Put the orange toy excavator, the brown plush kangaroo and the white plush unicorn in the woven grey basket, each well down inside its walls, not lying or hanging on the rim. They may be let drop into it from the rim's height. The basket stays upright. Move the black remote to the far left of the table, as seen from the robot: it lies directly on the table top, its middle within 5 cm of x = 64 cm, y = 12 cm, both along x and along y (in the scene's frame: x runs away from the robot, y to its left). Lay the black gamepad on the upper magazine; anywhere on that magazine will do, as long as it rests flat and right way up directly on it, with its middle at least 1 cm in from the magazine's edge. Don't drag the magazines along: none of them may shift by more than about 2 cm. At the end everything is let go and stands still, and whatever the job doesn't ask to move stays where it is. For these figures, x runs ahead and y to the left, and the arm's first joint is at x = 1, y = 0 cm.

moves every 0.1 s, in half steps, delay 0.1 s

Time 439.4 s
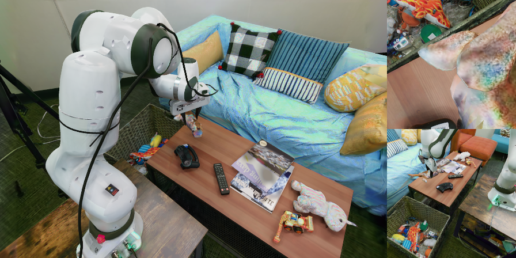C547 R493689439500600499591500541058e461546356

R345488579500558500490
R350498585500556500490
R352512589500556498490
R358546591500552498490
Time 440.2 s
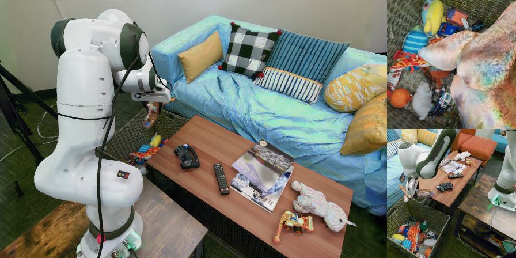C547 R444696460500600499599500488058e445555371

R446686563502522500490
R467686552504512500490
R481680547504506498490
R492660540506502498490
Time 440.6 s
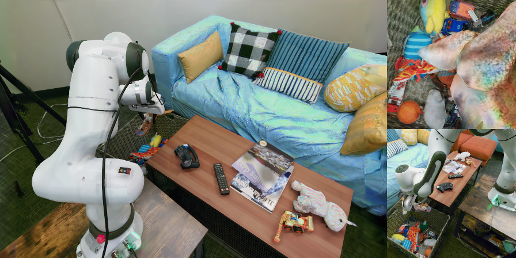C547 R435721465500600497597500477058e441573384

R496642538506502500490
R496616534506500500490
R498598532506500500490
R498574528506500500490
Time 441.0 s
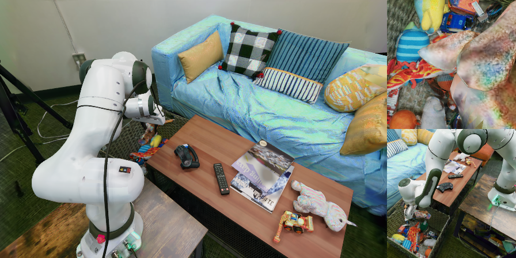C547 R434742466500600497597499476058e439590391

R496556526506500500490
R497536524506500500490
R497520522506500500490
R497510520
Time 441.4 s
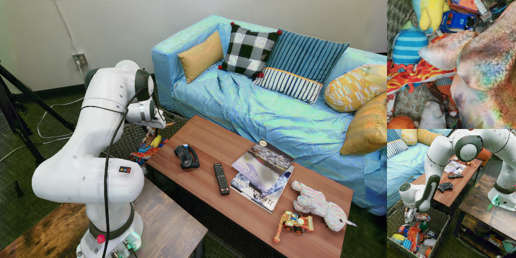C547 R434750467500600497597499476058e439597393

R497506516
R497506514
R497508510
R498508508504500500528
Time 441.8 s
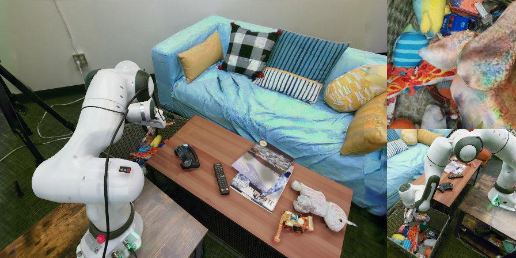C547 R434750468500600498597500476058e439598393

R500506506502500500528
R500504504502500500522
hold
hold
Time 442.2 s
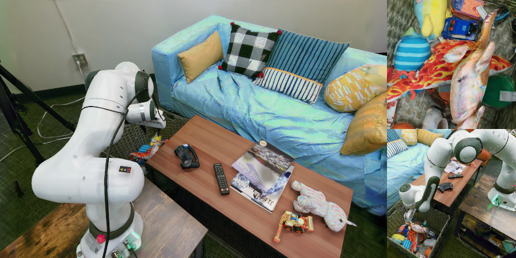C547 R434751469500600500597500476085e439599393

hold
hold
hold
hold
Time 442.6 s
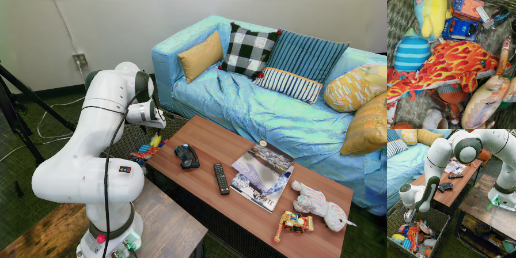C547 R434751470500600500597500476085e439599393

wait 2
R500480498
R500462498
R500420496498498500500
R500382492498496500500
R507336476496488500500
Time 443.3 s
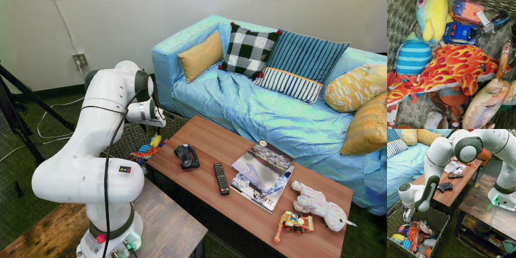C547 R434747472500600502597500476085e439596392

R513304457494482500500
R526290429492474500500
R538286408490468499500
R558302379490462501495
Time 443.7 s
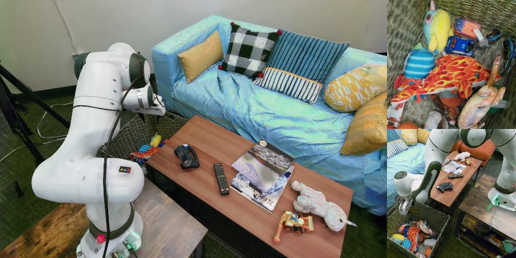C547 R436724473501600504598500482085e440579387

R573320358490460501495
R590352333492456502500
R601378318492454500500
R606414308492454500500
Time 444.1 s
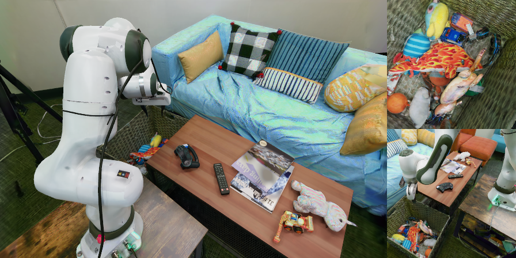C547 R448700460500600502600500499081e446557373

R608438306496454500500
R606464312498456500500
R606480316500456500500
R597486330500460500500
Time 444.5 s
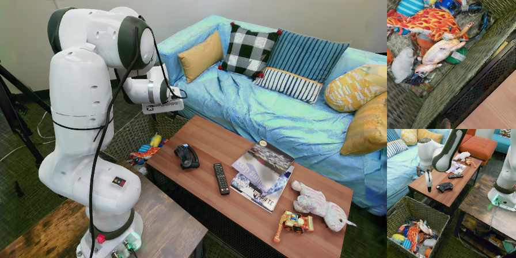C547 R466693436500600499598500518081e452544357

R590488343502464500500
R576486364502470500500
R566486380502476500500
R552484401502480500500
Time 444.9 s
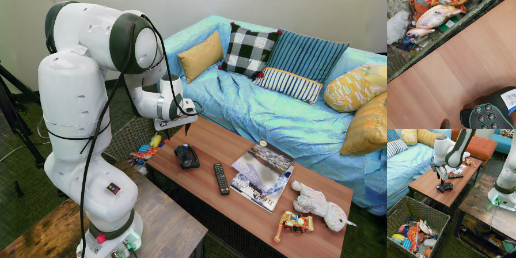C547 R482695414500600499595500533081e456540348

R543484416502484500500
R532484436502488500500
R523486447502490500500
R512486465502492500500
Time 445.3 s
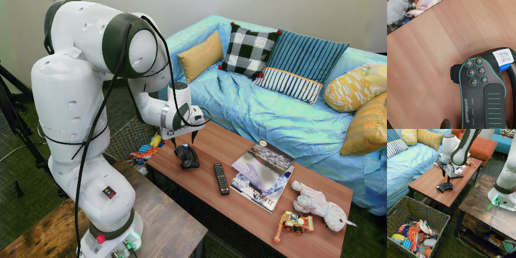C547 R490695404500600499593500537081e458538344

R503484476502492500500
R499484484502494500500
R499484486502494500500
R499484488
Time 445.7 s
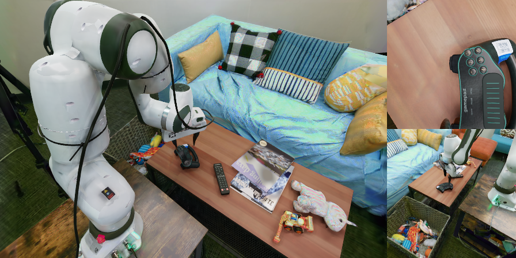C547 R491695402500600499592501538081e458537343

R497486488
R497486488
R496490492
R496494496
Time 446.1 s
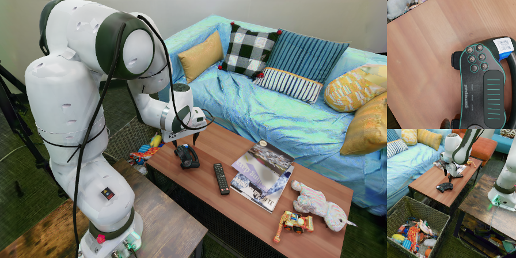C547 R491694400500600499592500540081e457537341

hold
hold
R500504502
R502504502
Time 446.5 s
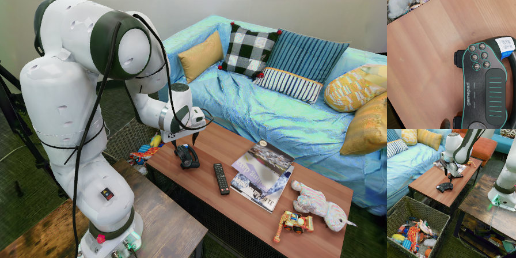C547 R490693400500600500591500541081e456536340

R502504502
R502504502
R502504502
R502504504
R502504504
R502504504
R499520510
R499538516
R499566520
R499590524
R499602520
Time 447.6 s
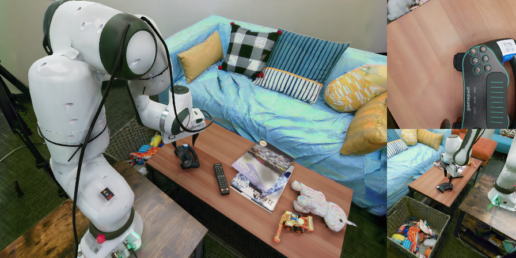C547 R490697401500600501591500541081e459538344

R499608516
R501594512
R505580510
R505562510
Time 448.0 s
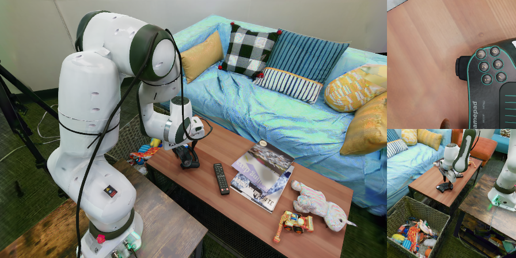C547 R489710402499600501591501541081e465546354

R507548510
R505532508
R506518506
R504510504
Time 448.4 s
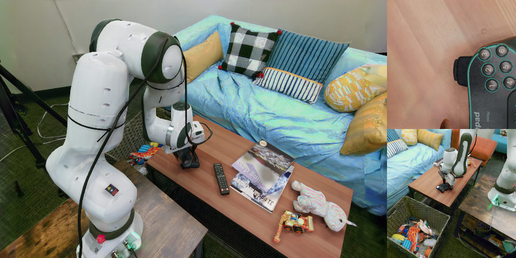C547 R489717403498600500591501541081e468552360

R504504504
R504504504
R502504502
R502504502
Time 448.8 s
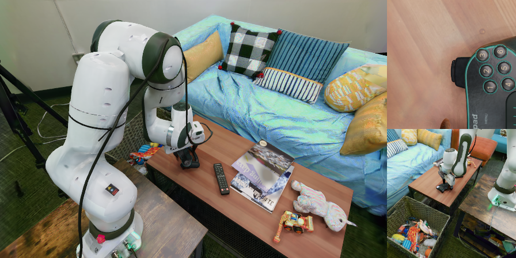C547 R490717403499600500591501541081e468552360

hold
R500502500500500500460
R500500500500500500460
R500500498500500500460
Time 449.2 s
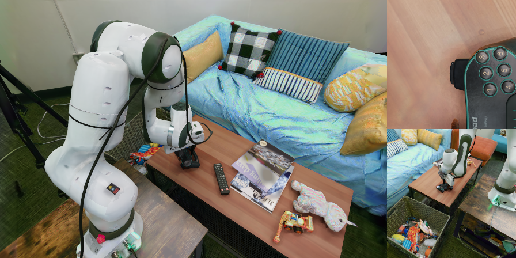C547 R490718403500600500591500541062e468553361

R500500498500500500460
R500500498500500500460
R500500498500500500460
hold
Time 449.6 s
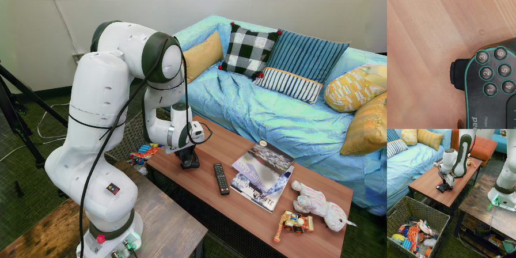C547 R490718403500600500591500541058e468552360

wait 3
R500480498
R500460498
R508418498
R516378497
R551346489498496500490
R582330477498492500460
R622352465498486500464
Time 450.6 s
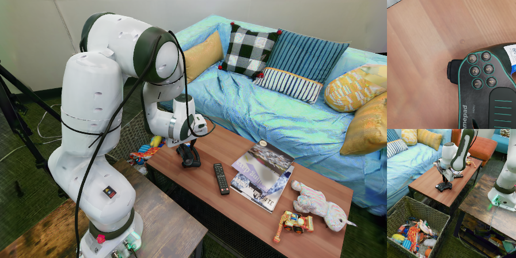C547 R495705406500600501591499540027e466546352

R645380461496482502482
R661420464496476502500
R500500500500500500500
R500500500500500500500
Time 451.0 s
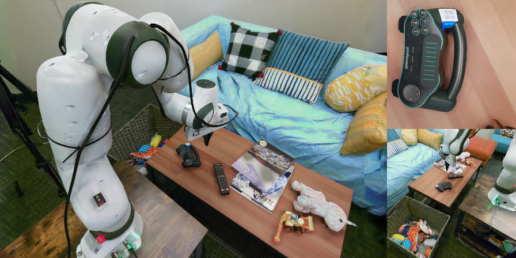C547 R518688400503600501589497545000e464538340

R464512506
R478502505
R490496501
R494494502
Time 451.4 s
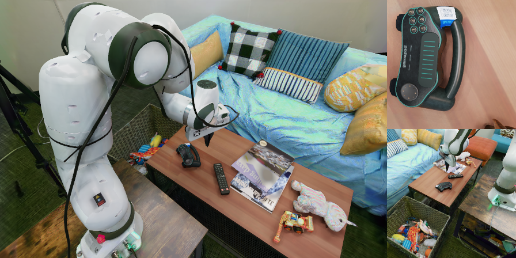C547 R517690401503600500589498545000e465539340

R494494502
R474498496500502500540
R454500493500502500540
R423506487500508502540
R399506482502512504540
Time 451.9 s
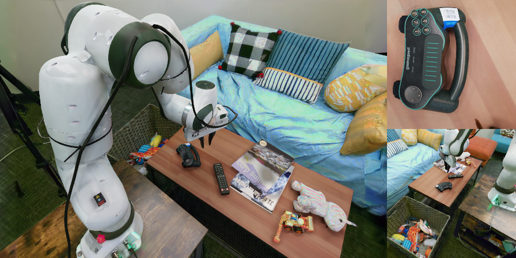C547 R514691400502600500590498544038e465539340

R397502478502512504532
R403498476502512502516
R425492479500510502506
R441488482500508500500
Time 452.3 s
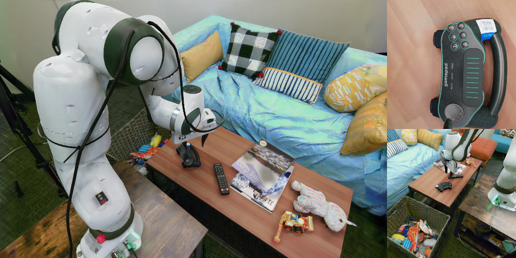C547 R500694398500600500592500539077e461538341

R465486490
R480484493
R490486495
R494486496
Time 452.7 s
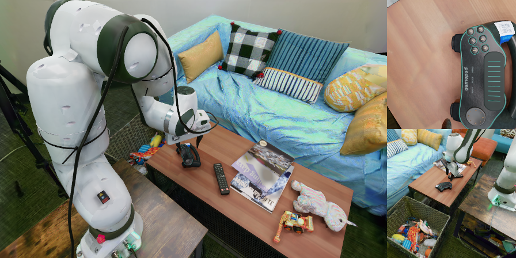C547 R495694397500600500593500537079e459537340

R494488498
R494488496
R494488498
R494490498
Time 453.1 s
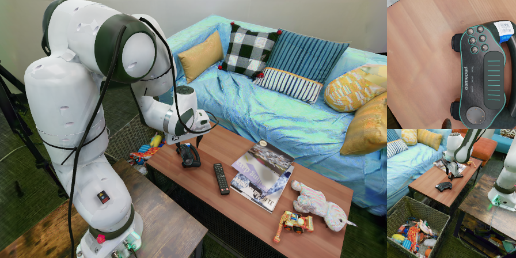C547 R495693397500600500593500537079e458536339

R496494500
hold
hold
hold
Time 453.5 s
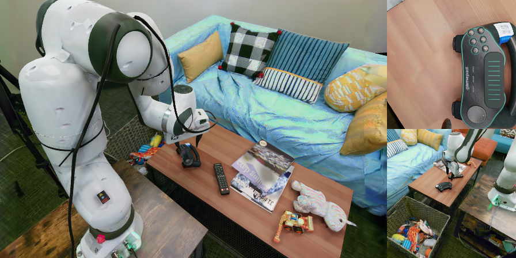C547 R494692397501600500593499537079e457536338

hold
R495518512
R492532526
R487562541
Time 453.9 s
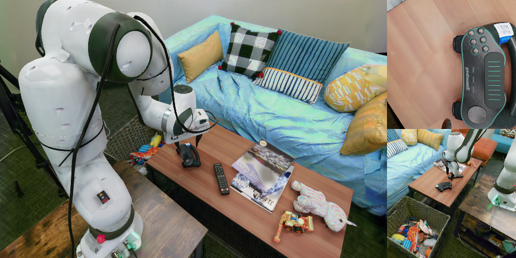C547 R494692397501600500593499536079e457536339

R489588553500498502500
R497610550
R504624540
R512618527
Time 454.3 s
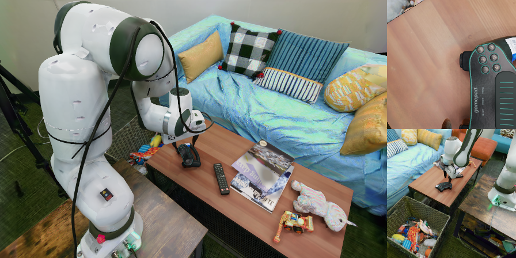C547 R490700402500600500593500537079e462540346

R515606519
R515586515
R515570513
R513550511
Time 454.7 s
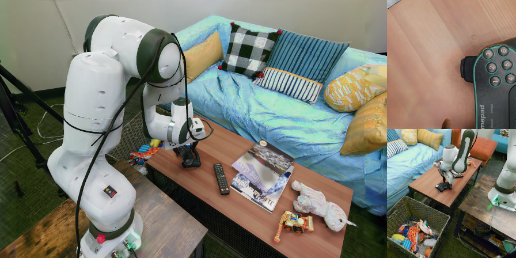C547 R490713403499600500593501536079e468549356

R513534509
R513524509
R514518507
R512518505
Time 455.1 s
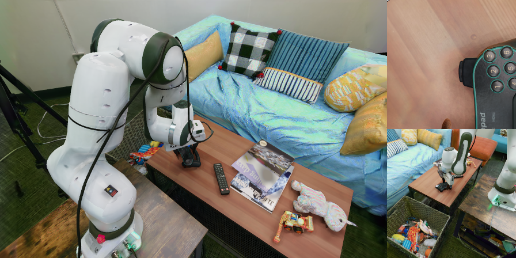C547 R490716404499600500593501536079e469551359

R510518505
R508518502
R506514502
R504510502500500500460
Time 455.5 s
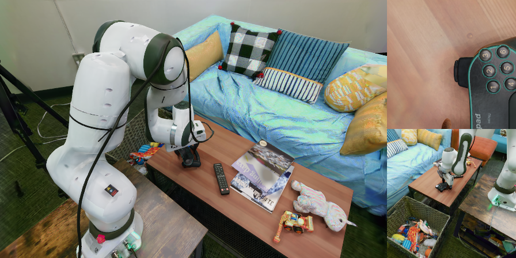C547 R491717404500600500593500537079e469552360

R502504502500500500460
R500498502500500500460
R498498500500500500460
R498498500500500500460
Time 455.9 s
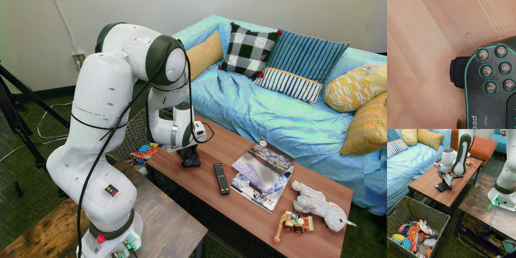C547 R492718405500600500593500537059e470553361

R498498500500500500460
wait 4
R500478500
R500460500
R508418498
R516380495
R553350483498496502490
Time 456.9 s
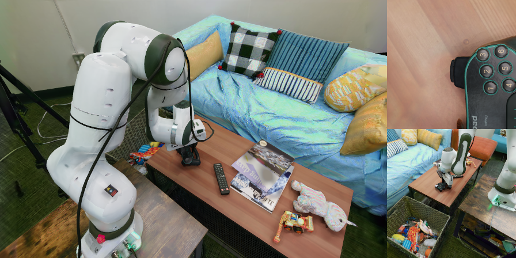C547 R492715407500600501593500537059e469551358

R586336469496492500490
R629354458496486500490
R653380451496480500490
R667420456498474502490
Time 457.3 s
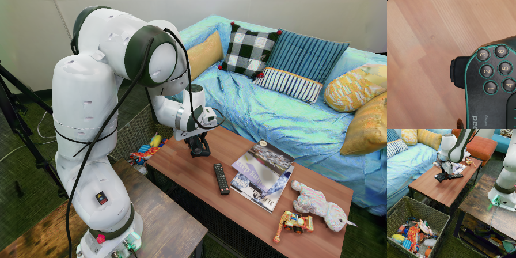C547 R506696406501600501592499539059e467542345

R673450465498470504490
R676476475498468506490
R677492483500466508490
R681504489500464508490
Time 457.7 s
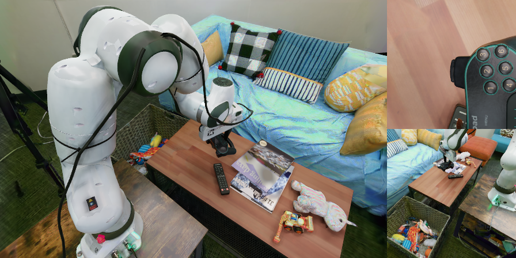C547 R533687399503600500586498551059e472541338

R687510489502464508490
R689516492502466508490
R691518492502468508490
R675536495502472508490
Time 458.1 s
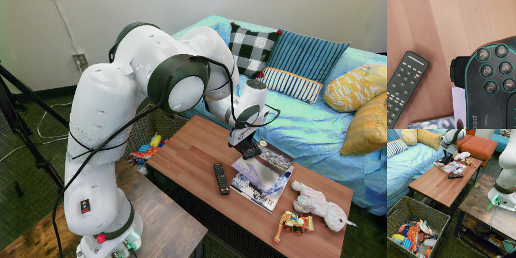C547 R561687395502600499577499564059e485549338

R658554498502476508490
R618586501502482506490
R586608503502484506490
R550614507502488506490
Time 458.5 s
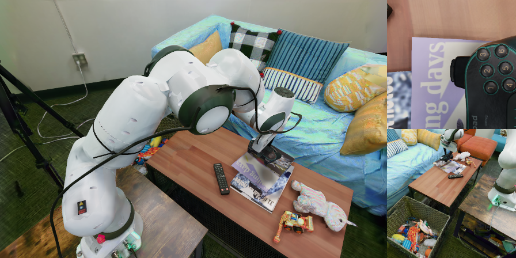C547 R582695393501600499571499571059e498562338

R530608508502492504490
R521584509502494502490
R519562509502494500490
R517542509502494498490
